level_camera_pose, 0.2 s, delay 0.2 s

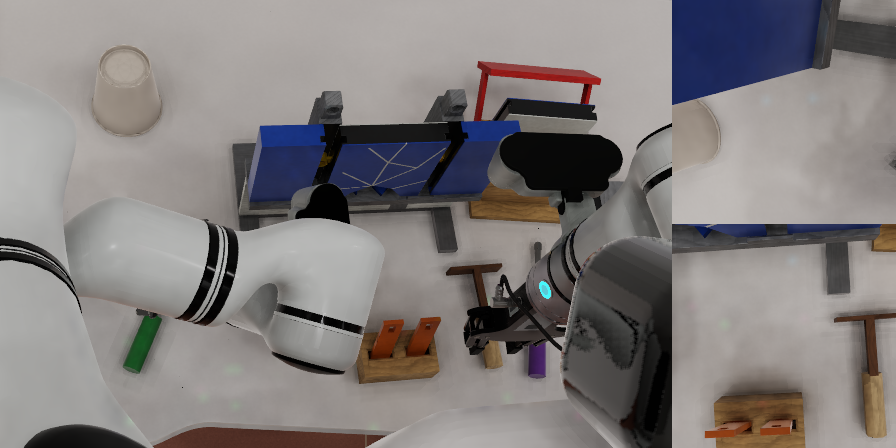R 289 761 227, -1 100 -1, 100 1 7, 30. L -46 794 298, -41 82 40, 20 50 -84, 60. Camera 860, 17 90 40, 98 -18 0
R572690307499600499600501507030 L489698324459582540520550416060

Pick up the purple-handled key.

R581693307499600496600501500030 L489697329456573551490553416062
